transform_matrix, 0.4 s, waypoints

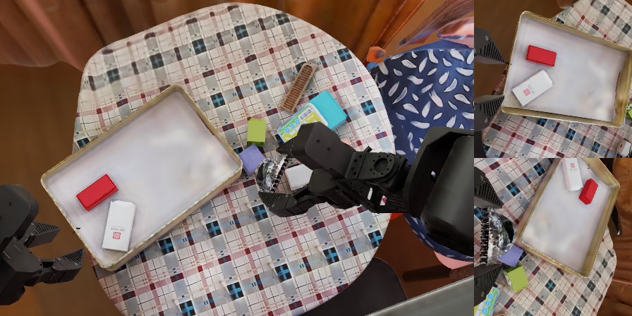R 323 -72 97, 37 48 -79, 74 -67 -7, 74. L 319 269 136, 17 -30 -94, -87 -50 0, 43. Camera 155 52 970, 24 -8 -97, -34 -94 0
right matrix: 0.563 0.740 0.369 0.323 0.563 -0.670 0.485 -0.072 0.606 -0.065 -0.793 0.097; gripper: 0.074
left matrix: 0.469 -0.867 0.171 0.319 -0.813 -0.499 -0.299 0.269 0.345 0.001 -0.939 0.136; gripper: 0.043

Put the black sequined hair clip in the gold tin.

right matrix: 0.581 0.736 0.349 0.390 0.508 -0.662 0.551 0.074 0.636 -0.142 -0.758 0.101; gripper: 0.033
left matrix: 0.468 -0.867 0.171 0.319 -0.814 -0.498 -0.299 0.269 0.345 0.000 -0.939 0.136; gripper: 0.044
